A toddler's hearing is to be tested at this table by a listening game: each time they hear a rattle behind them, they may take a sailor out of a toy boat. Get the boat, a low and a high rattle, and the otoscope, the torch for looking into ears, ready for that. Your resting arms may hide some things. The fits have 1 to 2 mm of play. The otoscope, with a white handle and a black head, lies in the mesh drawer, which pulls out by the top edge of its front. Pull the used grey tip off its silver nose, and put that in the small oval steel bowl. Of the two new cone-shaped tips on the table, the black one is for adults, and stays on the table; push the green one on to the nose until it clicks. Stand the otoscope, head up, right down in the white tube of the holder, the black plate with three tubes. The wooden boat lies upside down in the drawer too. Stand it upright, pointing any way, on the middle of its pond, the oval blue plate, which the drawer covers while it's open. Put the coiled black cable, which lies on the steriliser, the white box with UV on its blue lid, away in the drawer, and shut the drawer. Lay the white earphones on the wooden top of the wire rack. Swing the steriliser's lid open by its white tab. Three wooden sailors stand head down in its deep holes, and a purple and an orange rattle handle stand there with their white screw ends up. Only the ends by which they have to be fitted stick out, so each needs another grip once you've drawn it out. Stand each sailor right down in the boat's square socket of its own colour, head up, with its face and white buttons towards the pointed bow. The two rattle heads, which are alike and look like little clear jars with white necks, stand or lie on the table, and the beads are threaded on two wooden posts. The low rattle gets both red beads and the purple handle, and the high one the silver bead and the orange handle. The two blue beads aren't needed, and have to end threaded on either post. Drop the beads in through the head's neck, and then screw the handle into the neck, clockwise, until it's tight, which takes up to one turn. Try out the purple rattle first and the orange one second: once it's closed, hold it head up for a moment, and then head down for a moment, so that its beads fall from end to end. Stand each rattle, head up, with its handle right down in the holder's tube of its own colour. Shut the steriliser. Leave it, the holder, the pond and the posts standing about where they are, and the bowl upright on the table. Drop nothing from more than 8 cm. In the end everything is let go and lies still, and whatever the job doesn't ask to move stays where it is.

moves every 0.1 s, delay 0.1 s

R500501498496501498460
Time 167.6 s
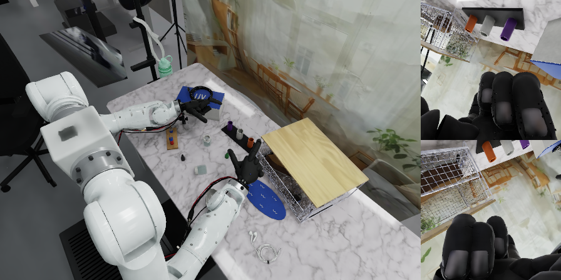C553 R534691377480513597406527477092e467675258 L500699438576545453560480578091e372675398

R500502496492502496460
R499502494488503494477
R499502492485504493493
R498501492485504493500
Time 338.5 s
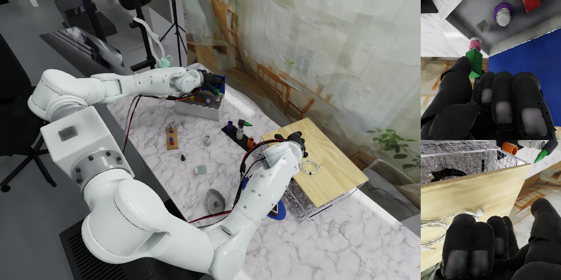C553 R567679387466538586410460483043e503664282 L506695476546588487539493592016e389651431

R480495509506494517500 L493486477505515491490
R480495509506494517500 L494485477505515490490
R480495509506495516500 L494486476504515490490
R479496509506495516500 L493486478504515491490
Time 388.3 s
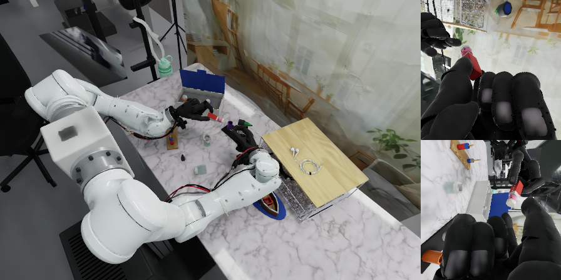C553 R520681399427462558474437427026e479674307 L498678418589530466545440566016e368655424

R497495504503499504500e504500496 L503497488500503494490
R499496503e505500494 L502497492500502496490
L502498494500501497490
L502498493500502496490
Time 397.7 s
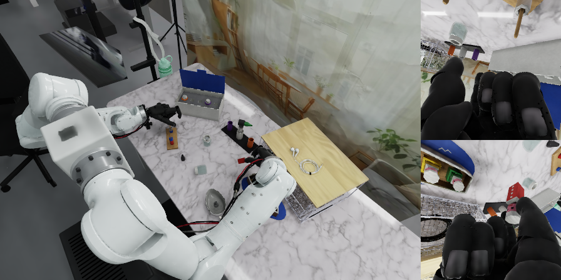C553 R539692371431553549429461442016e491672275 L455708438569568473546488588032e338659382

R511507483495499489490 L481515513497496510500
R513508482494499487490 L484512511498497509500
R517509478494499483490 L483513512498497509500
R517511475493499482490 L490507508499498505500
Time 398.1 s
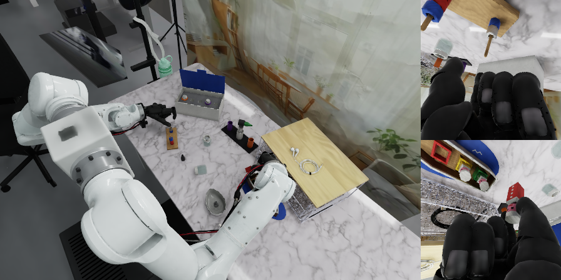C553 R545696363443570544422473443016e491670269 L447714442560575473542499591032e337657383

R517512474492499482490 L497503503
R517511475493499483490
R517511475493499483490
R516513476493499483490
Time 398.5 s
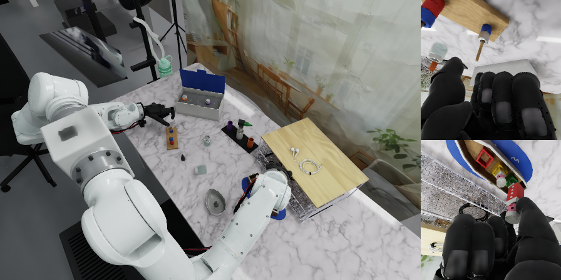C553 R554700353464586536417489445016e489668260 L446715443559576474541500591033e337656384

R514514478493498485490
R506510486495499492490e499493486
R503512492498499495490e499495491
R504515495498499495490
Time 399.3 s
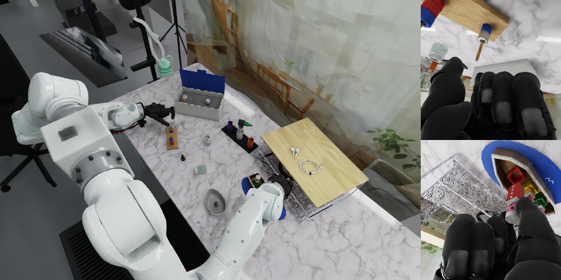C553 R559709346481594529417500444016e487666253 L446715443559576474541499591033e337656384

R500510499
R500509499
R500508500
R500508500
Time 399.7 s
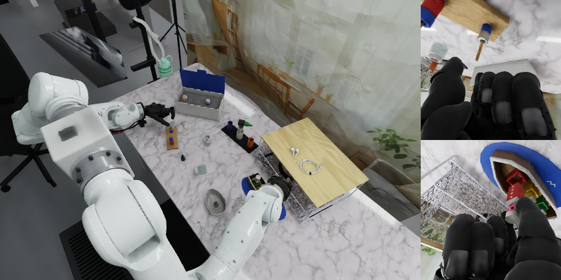C553 R559713345481594528417500444016e486667254 L446715443559576474541499591033e337656384

R500508500
R501505499
R500502499
hold
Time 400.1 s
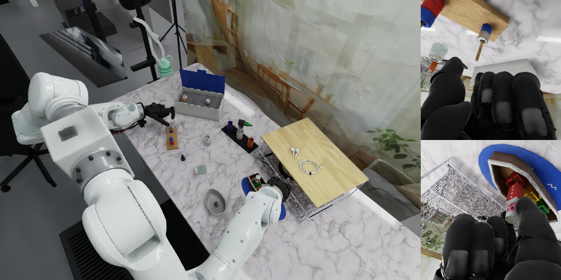C553 R559715345481594528417500444016e486667254 L446715443559576474541499591033e337656384

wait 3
R502502500500497499490
R503505500500494500490
R503507498500495500490
R503504499
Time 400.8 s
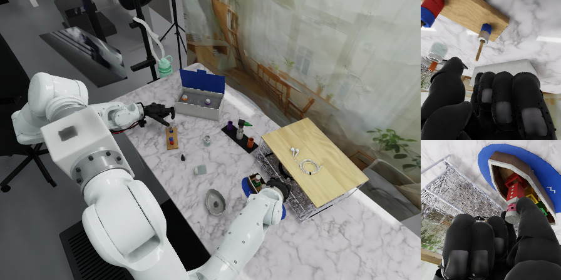C553 R559717345479594528421501439016e487666254 L446715443559576474541499591033e337656384

R501505499
R500506500
R500507500
R500508501
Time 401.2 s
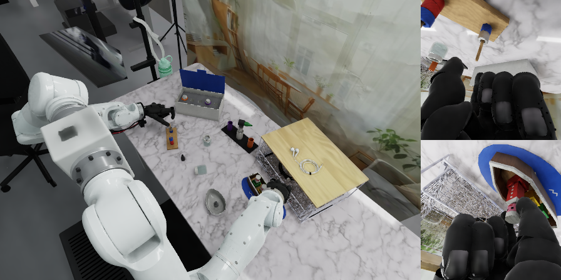C553 R560718345480594528421501439016e487666254 L446715443559576474541499591033e337656384

R501506500
R501506500
R501506500
R500506500
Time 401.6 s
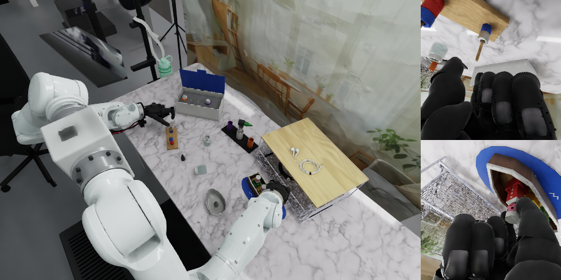C553 R560722345479594527421501439016e487667254 L446715443559576474541499591033e337656384

R501506501
R501507501
R501505501
R501502501
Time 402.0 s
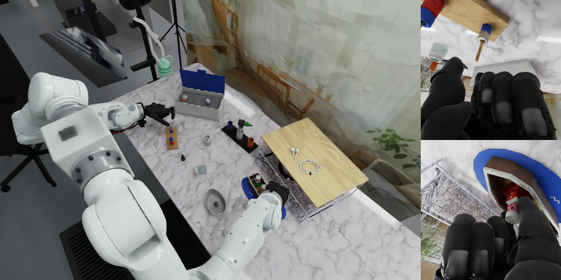C553 R560724345479594527421500439016e487667255 L446715443559576474541499591033e337656384

hold
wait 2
L499508501
L498516501
L499519500
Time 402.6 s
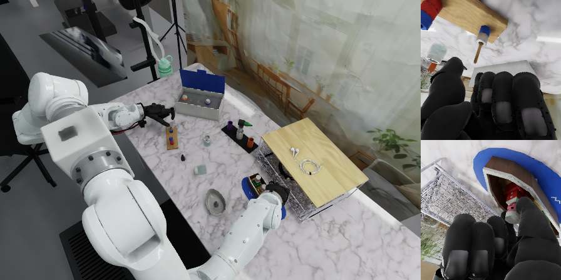C553 R560724345479594528421501439016e487667255 L446717444559577474541499591033e337657384

L501519499
L501511499
L501509499
L501510500
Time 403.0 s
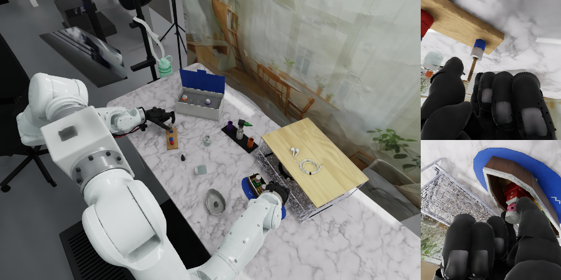C553 R560724345479594528421501439016e487667255 L446724444559577474541500591033e339659384

L501511499
L501506499
L501504499
L501505500
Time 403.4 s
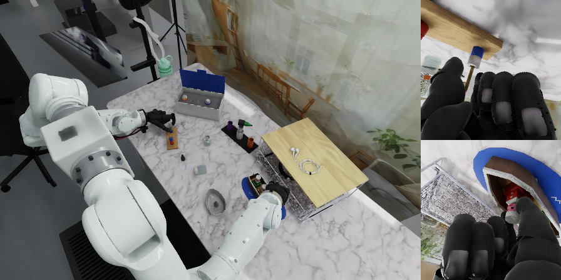C553 R560724345479594528421501439016e487667255 L446727444559577474541500591033e340660384

L501507499
L501507499
L501507499
L501504499
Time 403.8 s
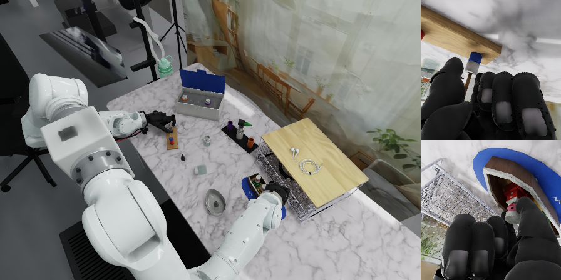C553 R560724345479594528421501439016e487667255 L446730444559577474541500591033e341661384

hold
hold
hold
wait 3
R499500499499499500518 L500499500500500500465
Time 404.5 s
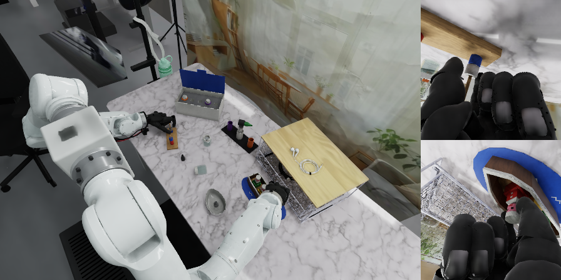C553 R560724345479594528421501439016e487667255 L446731443559576474541500591033e342662384

R499500500499499500518 L500500500500500500465
R500500500500500500511 L500500500500500501491
L500500500500500501491
L500500500500500500491
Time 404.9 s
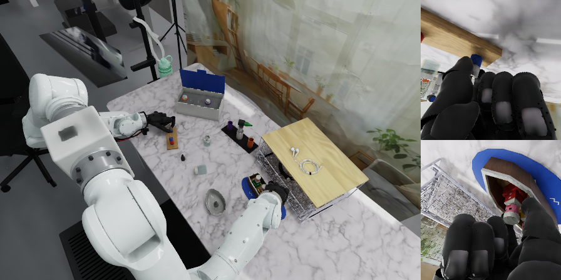C553 R559724345479594527421500438026e487667255 L446731443559577474541500591014e342662384

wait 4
R500487500
R499474500
R491473507498495496500 L500493500
R481480513496490493500 L500486500
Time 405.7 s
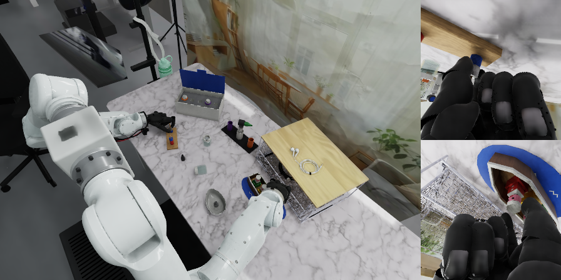C553 R559718346480594526421501438026e487666254 L446730443559576474541500591014e341661384

R472489518495486492500 L499483501
R469493519494485490500 L499484501
R479497512496491494500 L499491501
R477497513497490495500 L499491501
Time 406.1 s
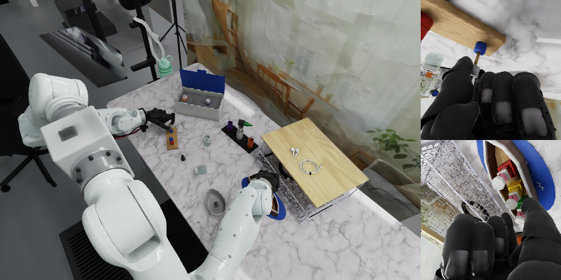C553 R549712352489598517434506425026e488665252 L446724443559576474541499591014e339659384

R474496516494487491500 L499487501
R478497514497491495500 L499490501
R479497514497491495500 L499490501
R475496516495487491500 L499487501
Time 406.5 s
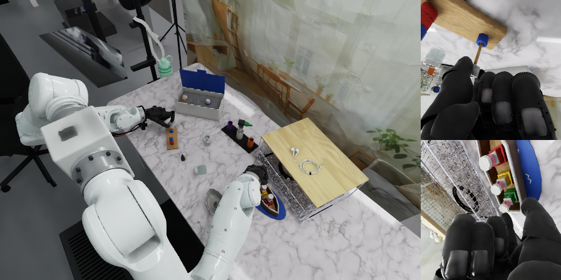C553 R542711357497599510446507416026e488665252 L446720443559576473541500591014e338658384

R478496514497490494500 L499490501
R478498514497491494500 L501487499
R474498516496488491500 L504481498
R475499514497490494500 L504482499
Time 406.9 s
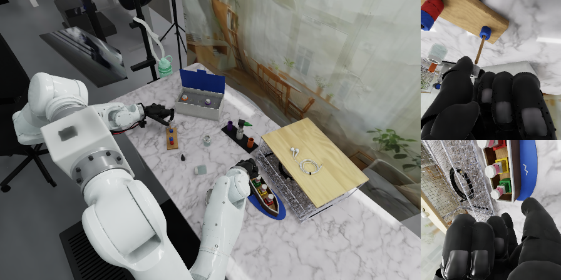C553 R532710363508600505461508408026e489665253 L447714443559576473541500591014e337657384

R478500512498492495500 L515493495
R477501513497491493500 L527500490
R472501516497489493500 L535498486
R471503516497489493500 L536498486
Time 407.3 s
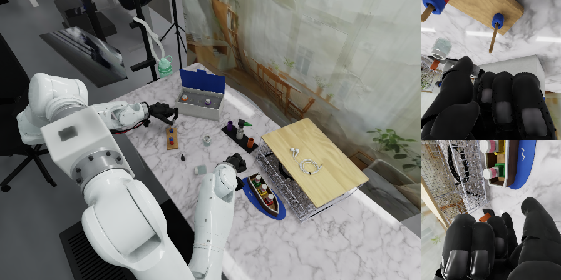C553 R523711367518598502474507404026e489666255 L456713440558577474541500591014e341660385

R470504515497490493500 L536498486
R469505515497490494500 L537499486
R480503510499493497500 L523499491
R480504510499493496500 L523499491
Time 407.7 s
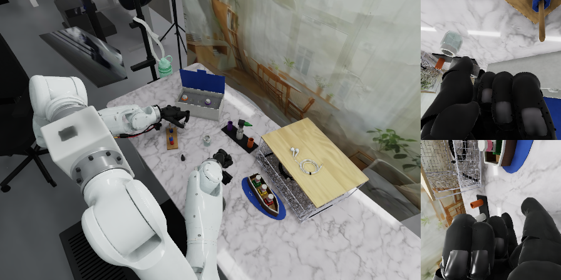C553 R512712372525597502487506401026e489668258 L468712435559576474542499591014e349667387

R475507512498492493500 L529501490
R466510514498490493500 L536499486
R478507508498493496500 L523499491
R478507509498493496500 L523499491
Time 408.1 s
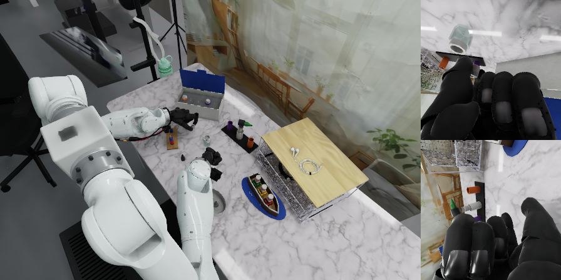C553 R502715376534594503498504400026e488669261 L479712431559576474541499591014e358672388

R475507513498492493500 L528501489
R468510514498490494500 L534499486
R480507508499494496500 L522499492
R484506506498495496500 L515505495
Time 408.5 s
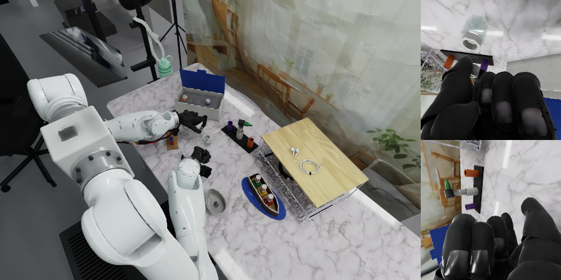C553 R493717380542591506509502400026e487671264 L490712428559576474541499591014e366675388

R483505508498495496500 L513511496
R482505508499494497500 L513510494
R488504505499496497500 L510506497
R494502502 L505507499
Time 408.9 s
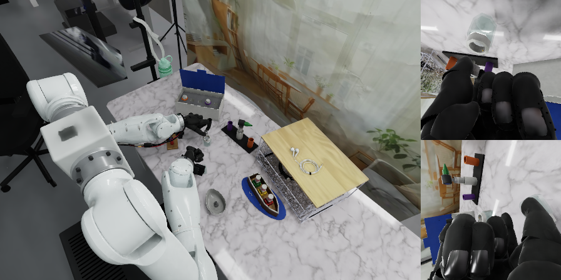C553 R488719383546588507515500401026e486672267 L494716426559577474541500591014e370677387

R498501501 L502509500
L501509499
L501507499
L501507499
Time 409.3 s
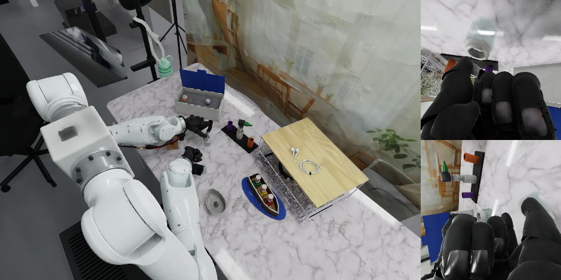C553 R487719383546588507516500401026e486672267 L494719426559577474541500591014e371678387

L501507499
L501506499
L501503500
hold
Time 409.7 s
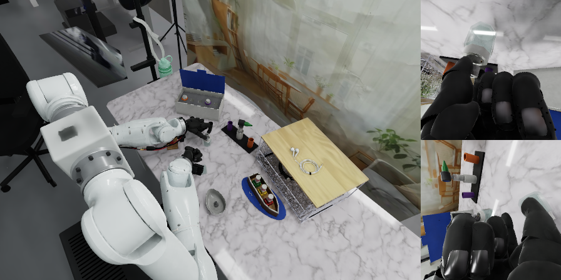C553 R487719383546588507516499401026e486672268 L494722426559577474541500591014e372678386

hold
hold
R500500500500500500531
R500500500500500500531
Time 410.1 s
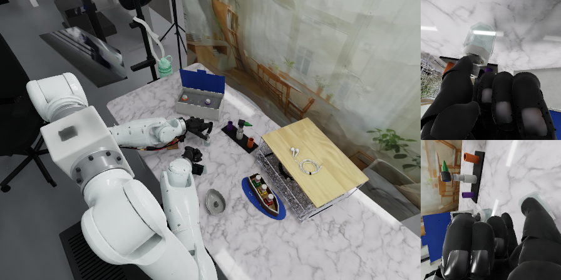C553 R487719383546588507516499401044e486672268 L495722426559577474541500591014e372678386

R500500500500500500514
hold
hold
hold
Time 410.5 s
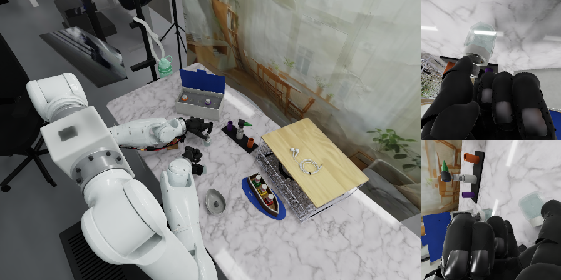C553 R487719383546588507516499401057e486673268 L495722426559577474541500591014e372678386

hold
R500511500
R501520500
R500517499
R500514499
R500513500
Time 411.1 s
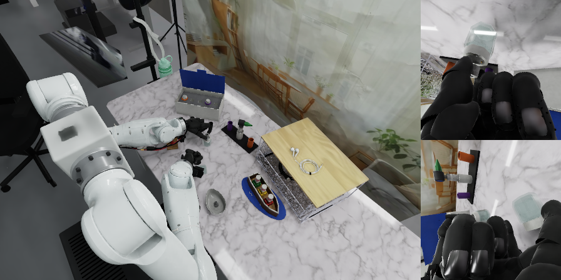C553 R487725383547588507516500401057e486673268 L495722426559577474541500591014e372678386

R500514499
R499508500
R499506500
R500506500
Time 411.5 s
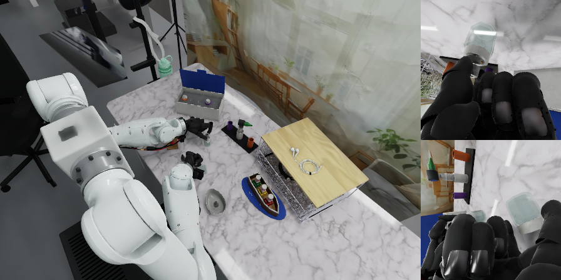C553 R487729383547588507516500401057e485673269 L495722426559577474541500591014e372678386

R500508499
R500508500
R499508500
R499506500
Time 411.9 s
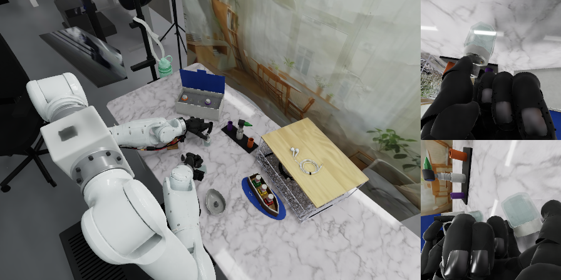C553 R487732383547588507516499401057e485673269 L495722426559577474541500591014e372678386

R499503500
hold
hold
hold
R500500500500500500460 L500500500500500500521
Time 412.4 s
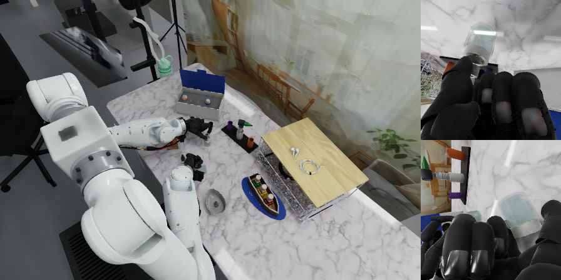C553 R487733383547588507516499401057e485674269 L495722426559577474541500591014e372678386

R500500499500500500460 L500500500500500500521
R500500499500500500465 L500500500500500500511
R500500500500500500465
R500500500500500500465
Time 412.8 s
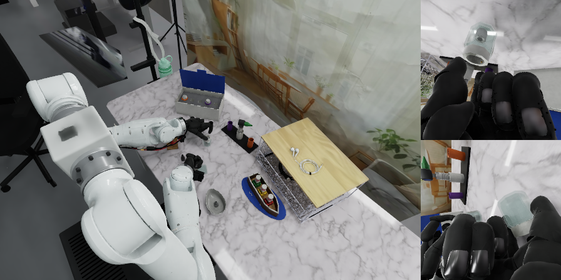C553 R487733383547588507516499401040e485674269 L495722426559577474541500591027e372678386

hold
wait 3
L499489500
L498477500
R500488500501500502490 L483480501
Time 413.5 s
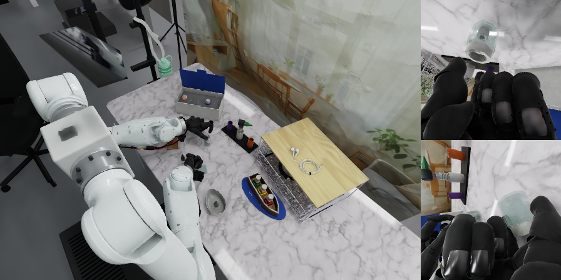C553 R487733383547588507516499401040e485673269 L495717426559576473541500591027e370677386

R501477500501501503490 L469489501
R503480501 L474498500
R504490502502502505490 L474500499
R505495501502503510490 L467501499
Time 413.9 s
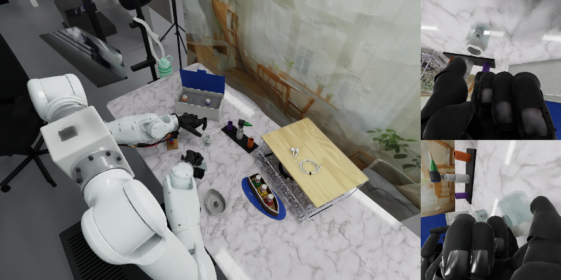C553 R487727384542591508515502401040e486673268 L485714425560576474541499591027e361674386

R508494502502504510490 L463504500
R508496502502505510490 L463503500
R508498502503505512490 L462502499
R508499502503504511490 L463502499
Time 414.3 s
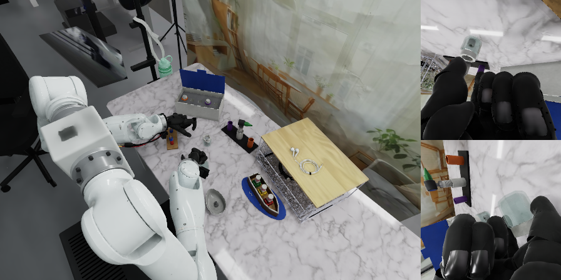C553 R489725385526596509508507401040e486672267 L471714425560576474541499591027e349668383

R510500501502504511490 L463503499
R508500501502505512490 L462502499
R509499501502505511490 L464503499
R509500502503505513490 L466503499
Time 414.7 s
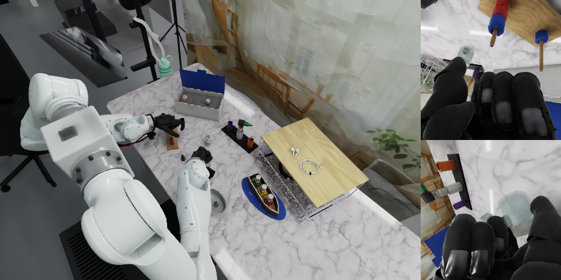C553 R492725385510599510501510401040e486672267 L457715424560576474541499591027e339660380

R510500503503506516490 L467502499
R512500503503507517490 L479502499
R512499504504507517490 L492502499
R512499503504507517490
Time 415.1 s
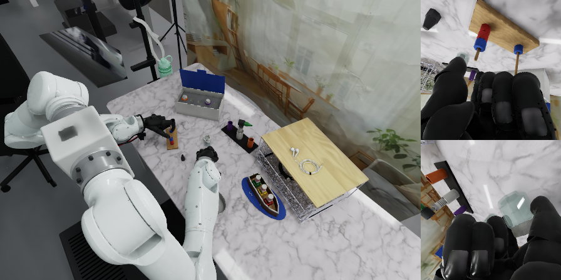C553 R495725387487598515489514402040e485673267 L449715424559576474541500591027e334654377

R512500502503507517490
R512500503503506517490
R512500503504506517490
R513499504504507517490
